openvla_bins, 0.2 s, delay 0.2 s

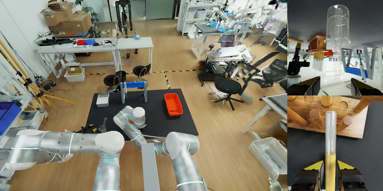R -39 367 1315, 0 64 77, 98 -15 13, 23. L -461 298 1222, 77 -37 53, -64 -55 54, 44. Camera 1243, -1 -69 -72

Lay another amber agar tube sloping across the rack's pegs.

133 117 122 157 102 119 103 128 128 128 128 128 128 136
